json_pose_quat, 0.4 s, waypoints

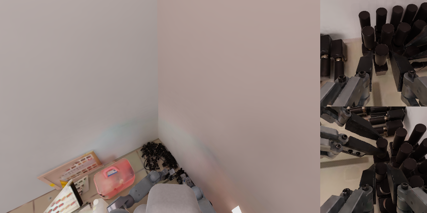R 431 -122 79, 60 32 -73, 48 -88 0, 16. L 463 -102 75, 34 -68 -65, -90 -44 -1, 22. Camera -50 33 1539, 68 3 -73, 4 -100 0
{"right": {"position": [0.431, -0.122, 0.079], "rotation": [0.090, -0.902, -0.229, -0.355], "gripper": 0.016}, "left": {"position": [0.463, -0.102, 0.075], "rotation": [0.217, 0.772, -0.480, 0.356], "gripper": 0.022}}

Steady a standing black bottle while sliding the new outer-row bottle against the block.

{"right": {"position": [0.430, -0.122, 0.078], "rotation": [0.090, -0.902, -0.228, -0.355], "gripper": 0.009}, "left": {"position": [0.467, -0.080, 0.083], "rotation": [0.227, 0.756, -0.507, 0.346], "gripper": 0.008}}
